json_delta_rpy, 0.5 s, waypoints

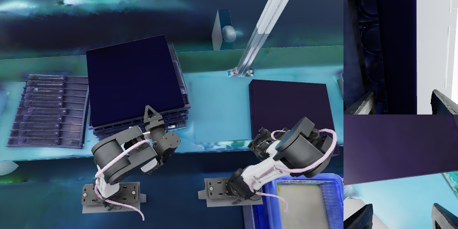R 211 -385 106, 56 -10 -82, -65 56 -51, 51. L 289 77 262, 95 32 -8, 8 1 100, 48. Camera -31 5 1065, 35 -2 -93, -5 -100 0

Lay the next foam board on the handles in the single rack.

{"right": {"position": {"x": -0.9, "y": -0.8, "z": -0.4}, "rotation": {"roll": -0.3, "pitch": 0.0, "yaw": -0.4}}, "left": {"position": {"x": -40.8, "y": -15.4, "z": 7.5}, "rotation": {"roll": -0.7, "pitch": -0.5, "yaw": -7.9}}}
